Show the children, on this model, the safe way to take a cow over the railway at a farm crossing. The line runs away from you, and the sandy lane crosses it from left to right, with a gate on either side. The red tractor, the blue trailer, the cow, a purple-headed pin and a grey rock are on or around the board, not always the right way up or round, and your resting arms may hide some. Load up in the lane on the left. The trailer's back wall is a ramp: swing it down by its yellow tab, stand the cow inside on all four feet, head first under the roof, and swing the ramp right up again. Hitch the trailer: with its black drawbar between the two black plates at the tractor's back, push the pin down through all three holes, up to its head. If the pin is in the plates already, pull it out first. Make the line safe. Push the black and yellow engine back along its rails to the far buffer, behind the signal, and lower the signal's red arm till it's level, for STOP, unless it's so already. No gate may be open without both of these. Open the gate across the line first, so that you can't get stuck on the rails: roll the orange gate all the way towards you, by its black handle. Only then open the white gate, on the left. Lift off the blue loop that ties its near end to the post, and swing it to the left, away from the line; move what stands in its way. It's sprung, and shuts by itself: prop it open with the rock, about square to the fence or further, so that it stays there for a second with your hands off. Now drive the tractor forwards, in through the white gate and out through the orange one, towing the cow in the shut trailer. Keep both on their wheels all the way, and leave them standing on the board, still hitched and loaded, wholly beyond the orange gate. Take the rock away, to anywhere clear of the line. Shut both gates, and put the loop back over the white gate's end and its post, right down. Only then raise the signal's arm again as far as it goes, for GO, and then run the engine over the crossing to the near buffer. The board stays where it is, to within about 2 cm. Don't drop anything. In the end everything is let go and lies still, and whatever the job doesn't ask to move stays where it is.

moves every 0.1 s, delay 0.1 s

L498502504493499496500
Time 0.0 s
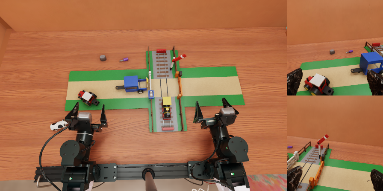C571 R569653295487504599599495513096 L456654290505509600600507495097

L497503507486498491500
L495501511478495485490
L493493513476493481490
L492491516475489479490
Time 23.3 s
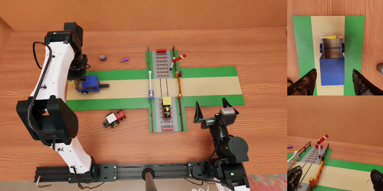C571 R569653295487504599599495513096 L435665326474596505498494600054

L472517490494496514500
L480512490495497510500
L485507491496497507500
L486505491497497506500
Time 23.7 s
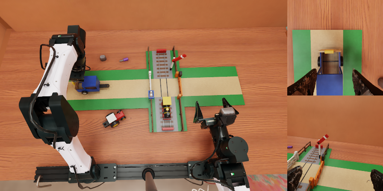C571 R569653295487504599599495513096 L430668326463593503497495600054

L487505491497497506500
L487505491497497506500
L487504491497497505500
L488504491497497505500
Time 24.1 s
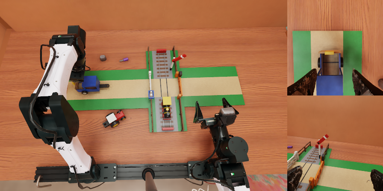C571 R569653295487504599599495513096 L430668326463593503497495600054

L488504491497497505500
L488504491497497505500
L488504491497497505500
L488504491497497505500
L489503493498498504500
L492502495499498503500
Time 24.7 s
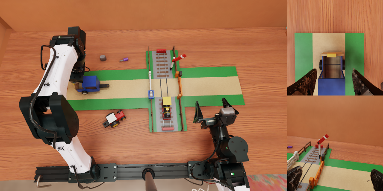C571 R569653295487504599599495513096 L428669325460592501496497600054

L496500498
L498500499
hold
hold
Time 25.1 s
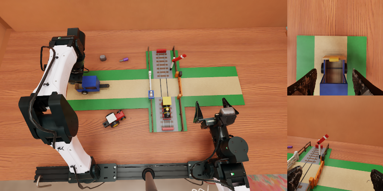C571 R569653295487504599599495513096 L427669324459591500495498600054

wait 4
L500498500
L500498500
L497504499499500501500
L494510499
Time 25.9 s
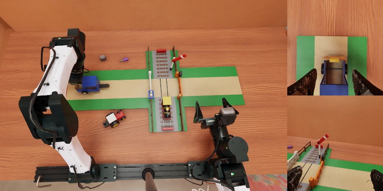C571 R569653295487504599599495513096 L427670324458591500495498600054

L492515498
L492516498498500501500
L494514497497501501500
L496511499497502501500
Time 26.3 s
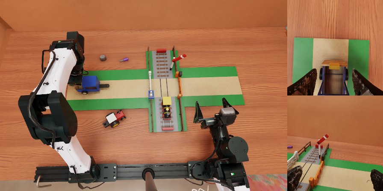C571 R569653295487504599599495513096 L424673324457590500493497600054

L498512499497502501500
L498513500497502500500
L498514499497502500500
L498515499497502500500
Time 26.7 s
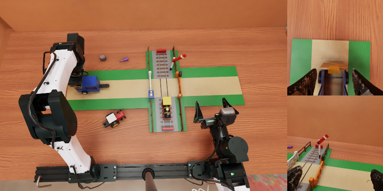C571 R569653295487504599599495513096 L423676324456590500493497600054

L499513499497502500500
L500510499497502500500
L500507499497502500500
L500505499
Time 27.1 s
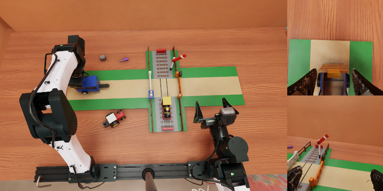C571 R569653295487504599599495513096 L423678324456590500494497600054

L500505499
L500505499
L500505499
L500505499
L500505499
L500505499
L500504500
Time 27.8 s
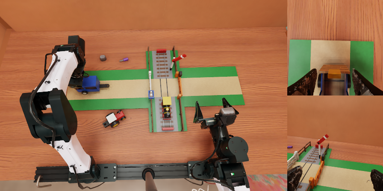C571 R569653295487504599599495513096 L423679323456590499495498600054

hold
hold
hold
hold
L500499501501499500460
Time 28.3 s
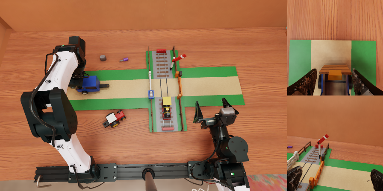C571 R569653295487504599599495513096 L423679323456590498495500600054

L500499501501499500460
L500499501501499500478
L500499500501499500493
L500499500501499500493
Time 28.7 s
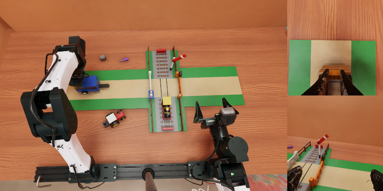C571 R569653295487504599599495513096 L423679323456590498495500600018

L500500500501499499493
L498490506505500493490
L497480512509500486490
L493487512508500477504
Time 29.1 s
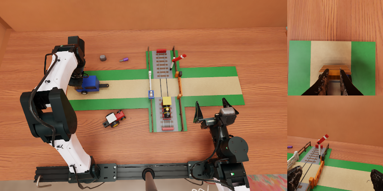C571 R569653295487504599599495513096 L422680323458591498495499600017

L493493512506502472500
L494497509505504470490
L497500508505505468490
L499500509505506467504
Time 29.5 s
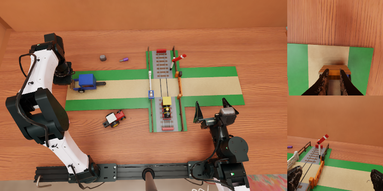C571 R569653295487504599599495513096 L415680324481598501490497600017

L499497511507506466500
L501497513509506466490
L501498513509505466490
L502500513510505467504
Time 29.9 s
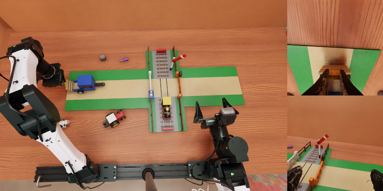C571 R569653295487504599599495513096 L411682323513599501490500600017

L503501513510504467500
L506497513510503477490
L509493514510503486490
L510493509506503493504
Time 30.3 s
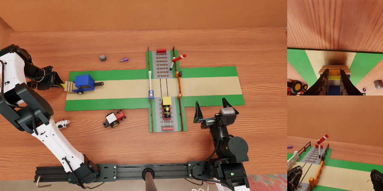C571 R569653295487504599599495513096 L408686322539592503491500600017

L510497503501503496500
L509498502500502496490
L509498503501501497490
L508498504501501497504
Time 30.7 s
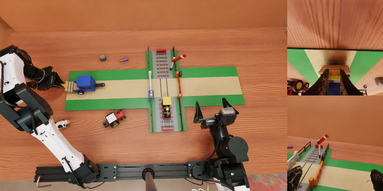C571 R569653295487504599599495513096 L409686322541591504493499600017

L507497503
L507497504501501498490
L507497504
L507497504501501497504
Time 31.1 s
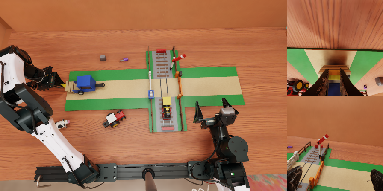C571 R569653295487504599599495513096 L409686322541591504493499600017

L507497504
L507497504501501498490
L507497504
L507497504501500498504
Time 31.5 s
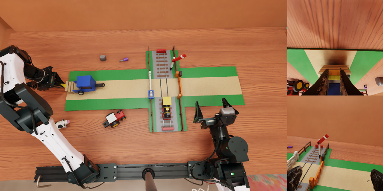C571 R569653295487504599599495513096 L409686322541591504493499600017

L507497504
L507497504501500498490
L507497504
L507497503501500498504
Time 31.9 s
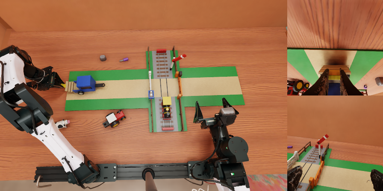C571 R569653295487504599599495513096 L409686322541591504493499600017

L507497503
L507497503
L507497503501500498490
L507497503
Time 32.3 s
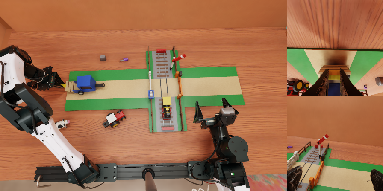C571 R569653295487504599599495513096 L409686322541591503493499600017

L506497503501500498504
L505497502
L505497502
L504497502501500498490
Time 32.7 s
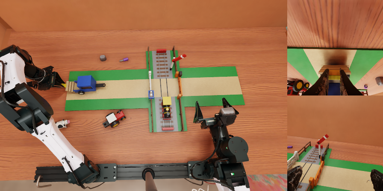C571 R569653295487504599599495513096 L409686322541591503494499600017

L504497502
L504497502501500498504
L504497502501500498528
L504497502501500498528
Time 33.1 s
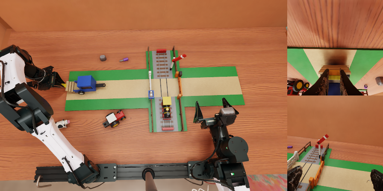C571 R569653295487504599599495513096 L409686322542591503494499600023

L504498502501500498516
L503498502
L501499501
hold
